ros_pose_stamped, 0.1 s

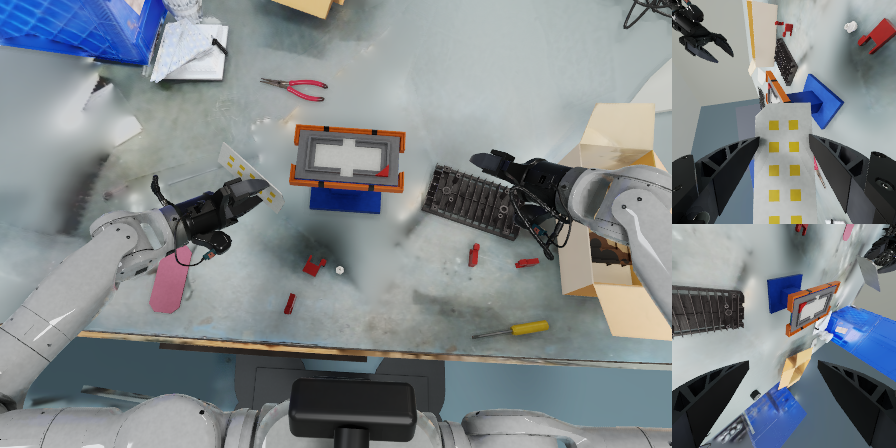R 466 -241 298, 52 55 -65, -1 77 63, 83. L 418 182 223, 55 -75 -37, -13 36 -92, 70. Camera 99 18 1038, 31 2 -95, 5 -100 0
right_pose: {position: {x: 0.4662, y: -0.2408, z: 0.2980}, orientation: {x: 0.085, y: 0.905, z: 0.326, w: 0.258}}
right_gripper: {position: 0.0831}
left_pose: {position: {x: 0.4184, y: 0.1825, z: 0.2228}, orientation: {x: -0.213, y: 0.800, z: -0.522, w: 0.204}}
left_gripper: {position: 0.0697}

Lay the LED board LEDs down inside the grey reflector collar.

right_pose: {position: {x: 0.4636, y: -0.1859, z: 0.3077}, orientation: {x: -0.037, y: 0.879, z: 0.397, w: 0.261}}
right_gripper: {position: 0.0840}
left_pose: {position: {x: 0.4076, y: 0.1498, z: 0.2467}, orientation: {x: -0.095, y: 0.770, z: -0.576, w: 0.258}}
left_gripper: {position: 0.0293}
